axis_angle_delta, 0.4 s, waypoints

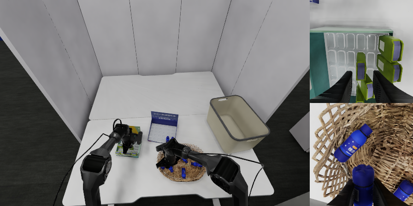R 271 -34 90, -1 1 -100, 35 -94 -1, 22. L 415 203 95, 13 -4 -99, -98 16 -13, 26. Camera -90 43 994, 70 -1 -72, -5 -100 -3

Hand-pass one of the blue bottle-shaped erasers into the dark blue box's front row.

right position: 0.8 1.1 5.1; rotation: 0.53 0.43 -0.73 32.7; gripper: 0.0
left position: -5.9 -5.1 7.9; rotation: -0.88 -0.10 0.46 25.6; gripper: 2.6
